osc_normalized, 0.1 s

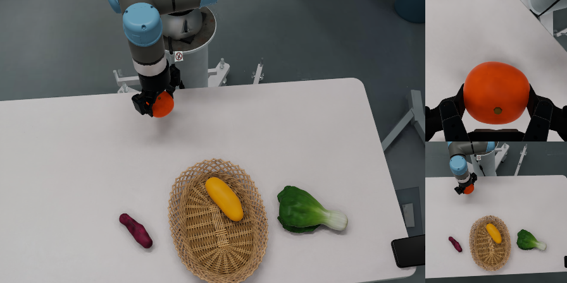R 368 117 81, 0 0 -100, -94 35 0, 71. Camera 850 452 970, -43 -16 -89, -38 92 2

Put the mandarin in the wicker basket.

[0.090, 0.079, 0.029, 0.000, 0.000, 0.024, 0.28]
